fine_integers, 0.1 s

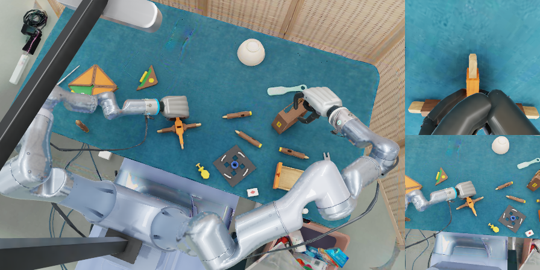R 449 -347 291, -34 53 -78, 85 53 -1, 25, tips -21 91 116, -41 111 144, -39 76 93, -50 75 74, -64 75 60. L 393 49 14, -24 -8 -97, 51 -86 -5, 11, tips 9 97 114, 33 105 145, 30 72 85, 43 79 70, 57 75 56. Camera 7 -193 1224, 28 10 -95, 34 -94 0
44883,-34742,29133,-12233,-21943,-4182,2517,-2063,9053,11633,-4089,11084,14443,-3905,7577,9255,-5036,7534,7375,-6412,7492,5955,39277,4934,1356,29862,8239,-3977,1101,880,9713,11371,3314,10511,14477,2967,7159,8524,4255,7851,6976,5652,7494,5631

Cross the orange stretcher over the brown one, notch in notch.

44893,-34728,29144,-12229,-21943,-4180,2905,-2043,9076,11581,-4081,11013,14416,-3905,7577,9254,-5036,7534,7375,-6412,7492,5955,39242,4956,928,29876,8225,-3976,0,890,9705,11399,3311,10482,14464,2967,7159,8523,4253,7852,6973,5652,7494,5631
